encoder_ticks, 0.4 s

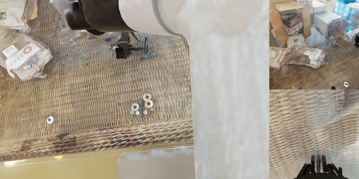R joints 102 3 -129 -74 79 53 22, 459 -15 15, 13 -2 -99, 98 -16 13, 16. L joints 78 36 -83 -125 -56 30 -51, 261 436 222, 75 -32 -58, -40 -92 0, 69. Camera 113 -215 711, 29 25 -92, -7 -96 -28
3212,2086,584,1203,2946,2647,2293,16,2937,2453,1103,623,1416,2392,1471,69

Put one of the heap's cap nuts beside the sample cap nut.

3252,2095,593,1183,2950,2662,2314,25,2937,2453,1103,623,1416,2392,1471,69
